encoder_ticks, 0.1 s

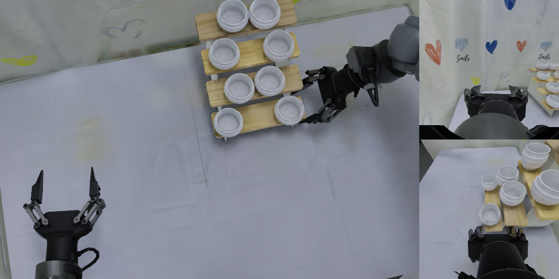R joints 35 49 -130 67 69 27 -42, 485 -261 50, 0 57 -82, 100 -1 0, 68. L joints 99 -65 -30 -130 -18 15 -7, 411 205 229, 95 -16 -26, -16 -99 1, 88. Camera 159 7 1227, 25 -6 -97, -22 -97 0
2441,2601,566,2810,2837,2355,1568,68,3175,1303,1709,567,1840,2216,1965,88

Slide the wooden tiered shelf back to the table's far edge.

2440,2602,567,2809,2838,2354,1567,74,3175,1303,1709,567,1840,2216,1965,89
